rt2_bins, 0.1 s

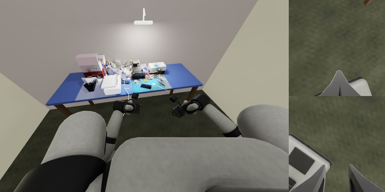R 422 -159 148, 33 24 -92, 58 -81 0, 27. L 469 110 135, 50 -35 -79, -32 -93 21, 0. Base. Camera 62 61 698, 70 0 -72, 0 -100 0

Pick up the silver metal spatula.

0 128 128 128 128 128 128 180 128 128 128 128 128 128 255 132 127 129
